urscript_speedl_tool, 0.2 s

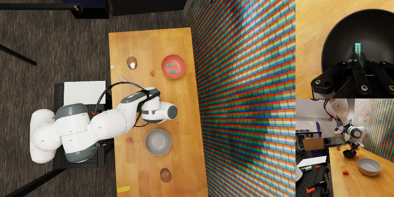R -3 1217 90, -39 90 18, 42 1 91, 12. Camera 1246, 1 99 11, 100 -1 0

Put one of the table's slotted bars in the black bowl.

speedl(in_tool([0.001, -0.001, -0.001, 0.00, 0.01, 0.01]), a=5)
rq_move(255)
